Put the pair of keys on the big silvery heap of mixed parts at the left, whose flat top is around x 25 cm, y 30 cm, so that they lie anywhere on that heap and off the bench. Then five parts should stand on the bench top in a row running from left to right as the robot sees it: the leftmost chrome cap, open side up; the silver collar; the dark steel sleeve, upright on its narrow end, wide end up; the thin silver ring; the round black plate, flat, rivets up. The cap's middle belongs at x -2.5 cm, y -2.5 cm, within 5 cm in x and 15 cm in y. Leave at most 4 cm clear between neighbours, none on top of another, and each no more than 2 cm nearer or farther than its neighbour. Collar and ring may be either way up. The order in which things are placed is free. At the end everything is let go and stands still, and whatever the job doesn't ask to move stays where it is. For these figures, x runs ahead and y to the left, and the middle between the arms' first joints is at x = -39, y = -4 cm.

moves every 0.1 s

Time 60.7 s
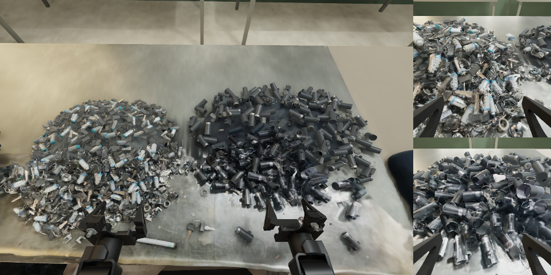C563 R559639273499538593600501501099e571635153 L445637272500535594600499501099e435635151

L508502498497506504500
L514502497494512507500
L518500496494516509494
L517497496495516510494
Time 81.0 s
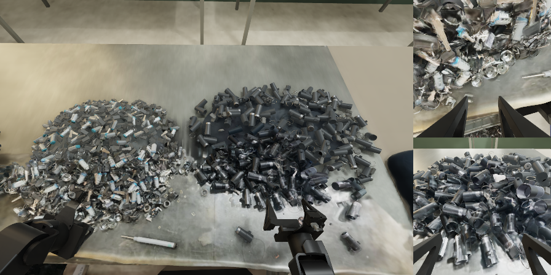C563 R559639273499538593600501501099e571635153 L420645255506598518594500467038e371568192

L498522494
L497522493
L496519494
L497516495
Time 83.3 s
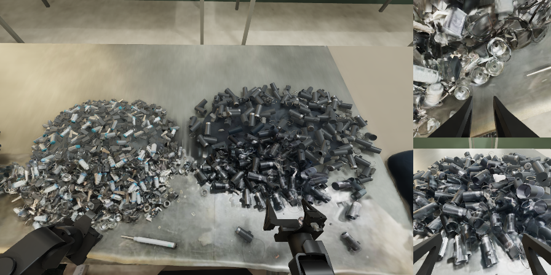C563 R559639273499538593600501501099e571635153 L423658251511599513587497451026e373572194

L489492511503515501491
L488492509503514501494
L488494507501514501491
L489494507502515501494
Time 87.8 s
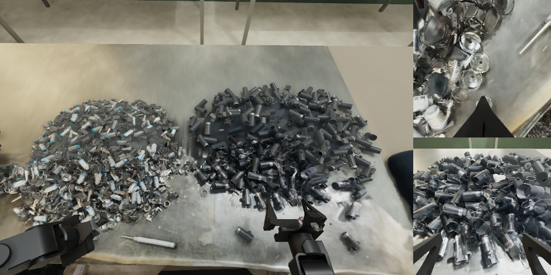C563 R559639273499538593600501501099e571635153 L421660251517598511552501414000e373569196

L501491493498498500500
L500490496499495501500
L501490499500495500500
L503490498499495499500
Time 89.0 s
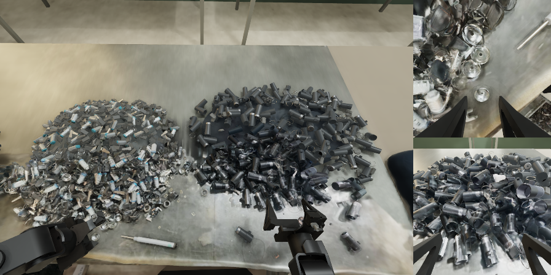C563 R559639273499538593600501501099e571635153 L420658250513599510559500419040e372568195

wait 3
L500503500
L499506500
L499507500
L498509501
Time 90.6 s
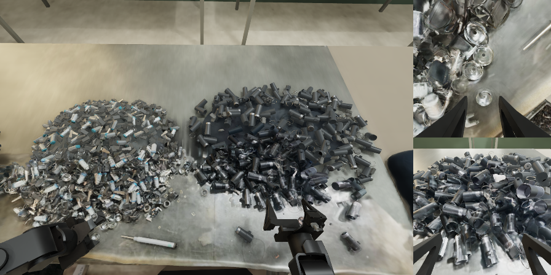C563 R559639273499538593600501501099e571635153 L420660250514598511560500420040e373569195

L499504499
L500503499
L499502499
hold
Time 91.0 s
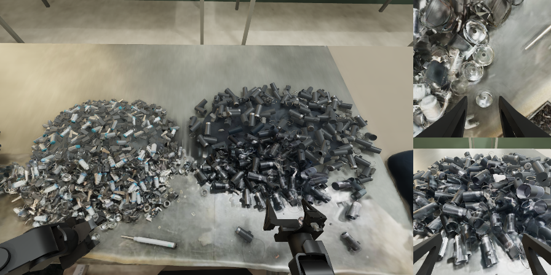C563 R559639273499538593600501501099e571635153 L420661250513599510559500420040e373569195

hold
hold
L500500500500501500471
L500500500500501500471
L500499500500500500483
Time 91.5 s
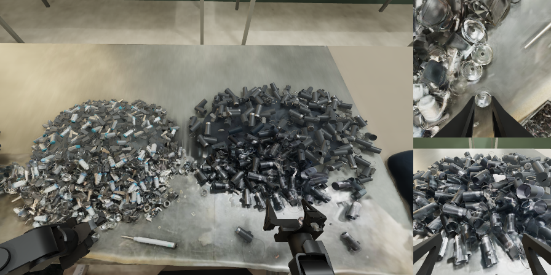C563 R559639273499538593600501501099e571635153 L420661250514599510559500419020e373569195

L500499501500500500492
L501499500500500499492
L500499501500500499491
L501485501
L503471501
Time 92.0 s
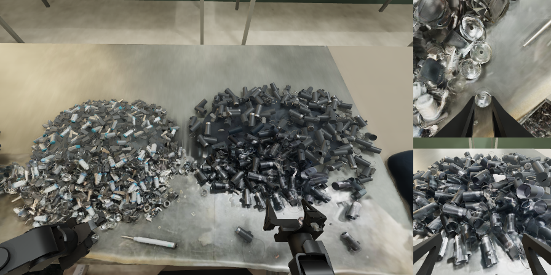C563 R559639273499538593600501501099e571635153 L419660249513599507559498419020e373569196

L520471504502503499490
L535473508504506498490
L545479508503508497490
L552485508502509496490
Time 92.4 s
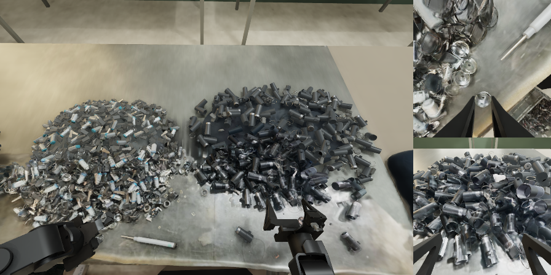C563 R559639273499538593600501501099e571635153 L428654250512599507555499416020e374569198

L551488509503508497490
L547491507502508497490
L534491504502507497490
L533492505502506498490e512513510
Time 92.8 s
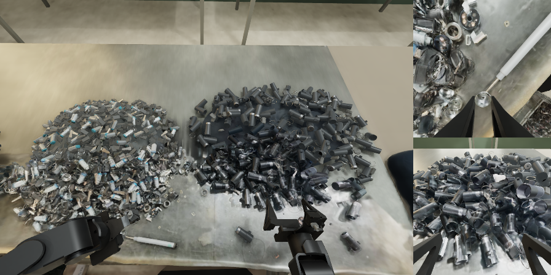C563 R559639273499538593600501501099e571635153 L442653252514599506549499413020e380574205

L536493504502506499490e515516513
L547492507502507497490
L536495501501506497490
L532494503502506498490
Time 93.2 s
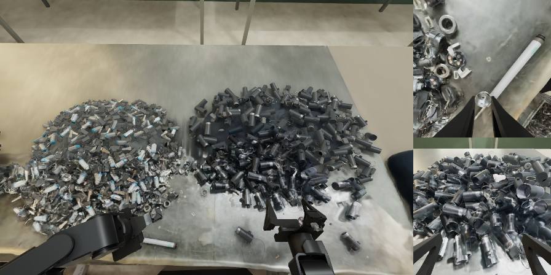C563 R559639273499538593600501501099e571635153 L455653254516599505543498410020e386579210

L532495504502506500490
L540495504501507499490
L536494504501506497490
L523499506502504499490
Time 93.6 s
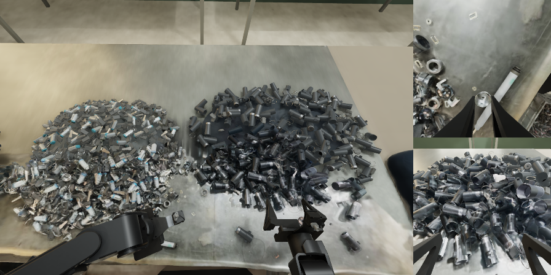C563 R559639273499538593600501501099e571635153 L469653254517598505535498406020e393584217

L514504506501502501490
L514506507501502501490
L517502505501503499490
L507504505
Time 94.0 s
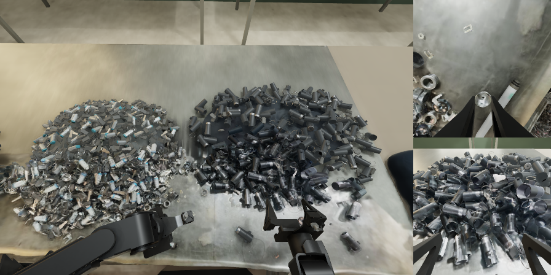C563 R559639273499538593600501501099e571635153 L473655254517599504533498405020e397586219

L500506505
L498507505
L501507502
L501507502
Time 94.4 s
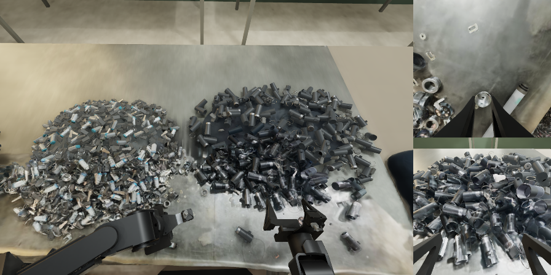C563 R559639273499538593600501501099e571635153 L473658256516599505533500406020e398586220

L501507501
L501508500
L501506498
L501504498
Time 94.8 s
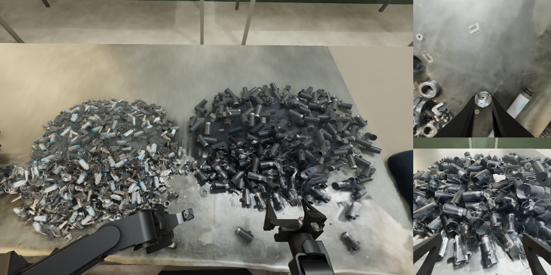C563 R559639273499538593600501501099e571635153 L473660256516599506533500406020e399587220

hold
hold
hold
L501501499500500500523
L500501499500500500523
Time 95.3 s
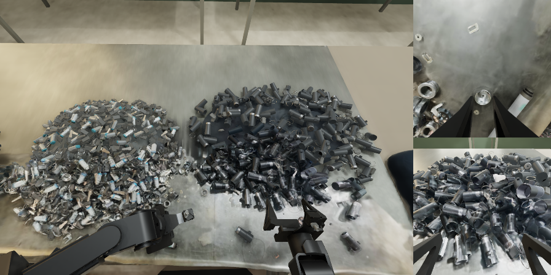C563 R559639273499538593600501501099e571635153 L473660256516599506533500406032e399587220

L500501499500500500517
hold
hold
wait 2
L500489500
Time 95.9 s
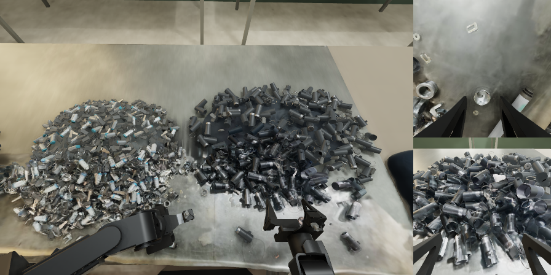C563 R559639273499538593600501501099e571635153 L473660256515599505533500406041e399587220

L500479501
L501469513500503500500
L503461525501507501500
L499467541503506503495
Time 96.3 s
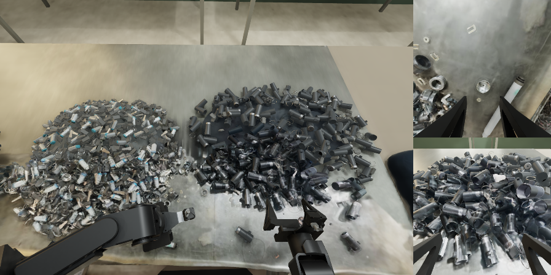C563 R559639273499538593600501501099e571635153 L473654257513599501527498404041e399584222

L498482541502505504495
L498494532499503504500
L497495524499502503500
L496501517e508487511
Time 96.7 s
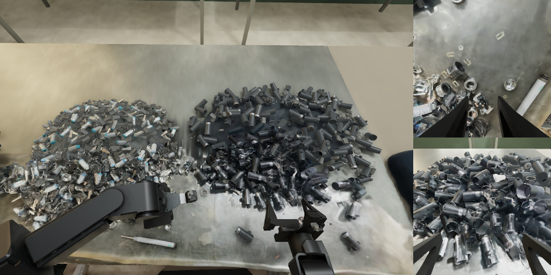C563 R559639273499538593600501501099e571635153 L472650269508600501520500402036e405579229

L497506511e506491508
L497507507
L499505506500500501500
L500504506
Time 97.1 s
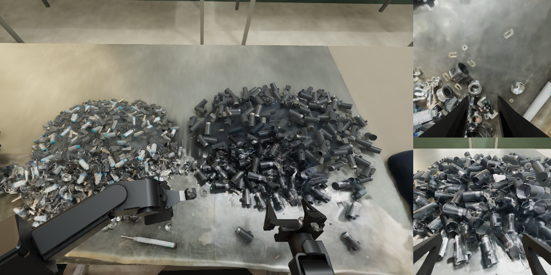C563 R559639273499538593600501501099e571635153 L471654270507600500520499402036e407578231

L500504506
L499505506
L498505505
L498502504
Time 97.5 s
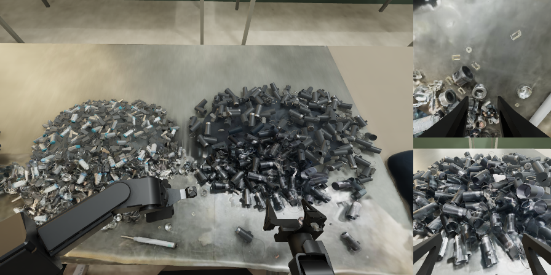C563 R559639273499538593600501501099e571635153 L471655272507600501520500402036e408578232

L499499503
L499498502
L500498502
L500499502
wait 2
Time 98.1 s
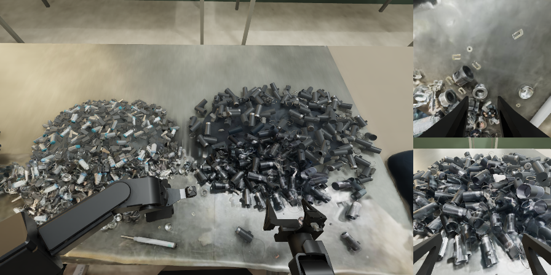C563 R559639273499538593600501501099e571635153 L471656272507600501520499402036e408578232

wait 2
L500503500500502501500
L500506501500504501500
L501508502500503501500
L500507503500502501500
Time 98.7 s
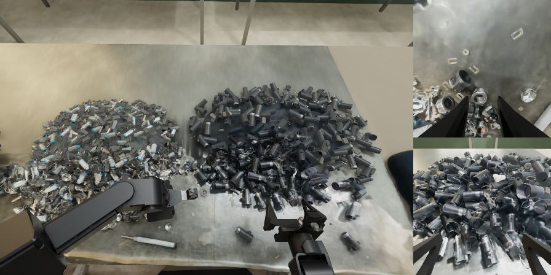C563 R559639273499538593600501501099e571635153 L472658272506600500516499401036e410579233

L499507502500503501500
L499507502500503502500
L499505502
L500501502
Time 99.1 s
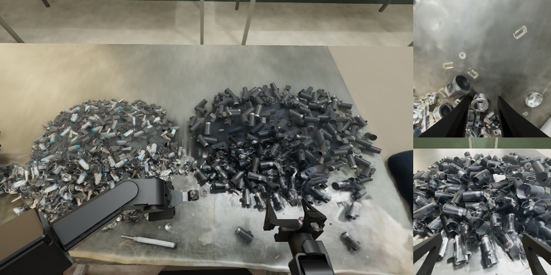C563 R559639273499538593600501501099e571635153 L472661272505600500512499401036e412579234

hold
hold
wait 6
L500499501500500500475
L500499501500500500475
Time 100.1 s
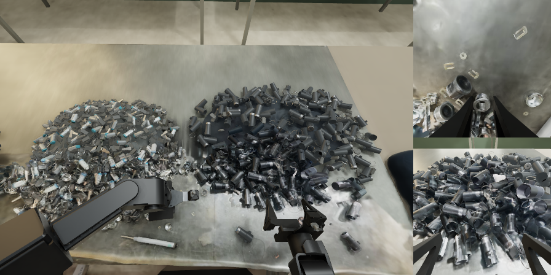C563 R559639273499538593600501501099e571635153 L472661273505600500512499401022e412579234

L500500501500500500487
L500500500500500499492
L500500500500500500492
L500500500500500500492
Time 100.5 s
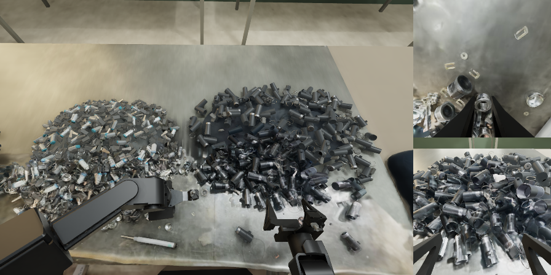C563 R559639273499538593600501501099e571635153 L472661273505600500512499401020e412579234

L501489499
L501477499
L513472487
L521474476501502497490
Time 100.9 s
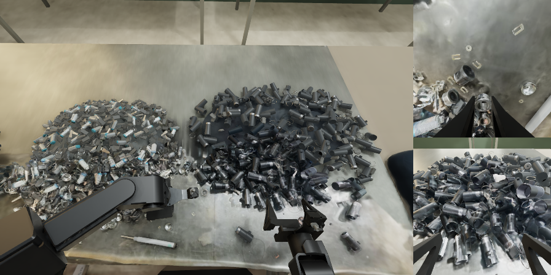C563 R559639273499538593600501501099e571635153 L471655273501600501514500401020e410577234

L523483472500504496490
L525491469499504496490
L523497467499502497490
L523501463498503497490
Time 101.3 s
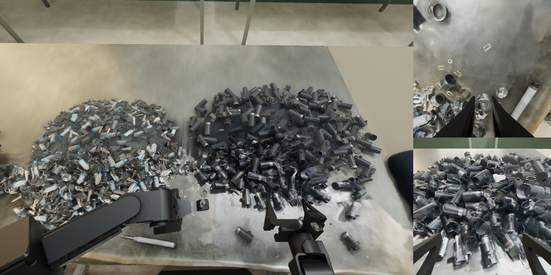C563 R559639273499538593600501501099e571635153 L479651264503600502513502401020e409578233

L519507469498503497490e503505500
L515510478499503497490e505502502
L508512481498504500490
L508505489
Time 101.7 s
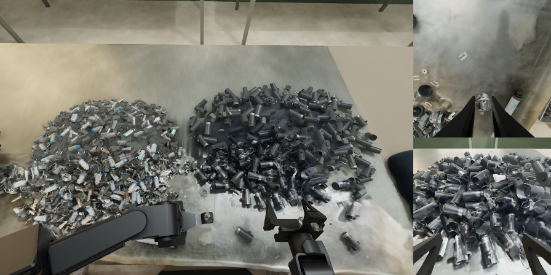C563 R559639273499538593600501501099e571635153 L481655258503600501512500401020e410579232

L508506490
L508508492
L506510492
L505512491e505501502
